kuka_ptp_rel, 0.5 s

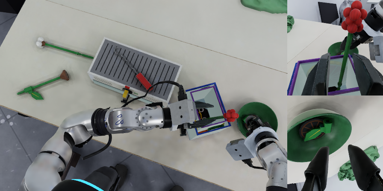R joints -76 -75 75 27 -40 -35 18, 380 -246 81, 54 17 -82, 34 85 40, 26. L joints -59 23 -41 -8 -45 35 4, 325 -117 175, 54 -83 -14, -84 -54 -6, 29. Camera 135 -28 827, 24 11 -96, 44 -90 0

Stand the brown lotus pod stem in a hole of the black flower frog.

R: GRIP(26.8)
L: PTP_REL {A1 0.52, A2 3.04, A3 2.86, A4 -6.56, A5 -3.77, A6 4.51, A7 2.20}
L: GRIP(49.9)
